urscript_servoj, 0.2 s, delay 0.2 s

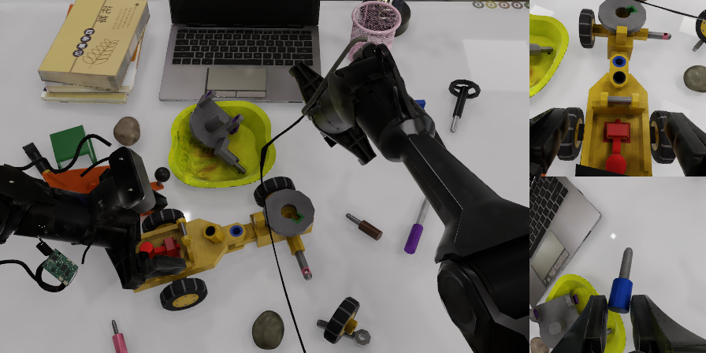R joints 18 120 -105 -6 44 76, 514 -127 120, 51 10 -86, -65 -61 -46, 18. L joints -13 103 -62 -56 49 95, 340 89 105, 22 -66 -72, -95 -32 0, 79. Camera 6 -37 726, 56 -1 -83, -1 -100 0
servoj([0.3135, 2.0898, -1.8346, -0.0986, 0.7612, 1.3269]) # right
rq_move(205) # right
servoj([-0.2240, 1.8048, -1.0845, -0.9761, 0.8500, 1.6509]) # left
rq_move(30) # left

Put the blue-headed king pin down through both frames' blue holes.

servoj([0.3416, 2.0147, -1.7891, 0.1776, 0.8871, 1.4727]) # right
rq_move(255) # right
rq_move(27) # left
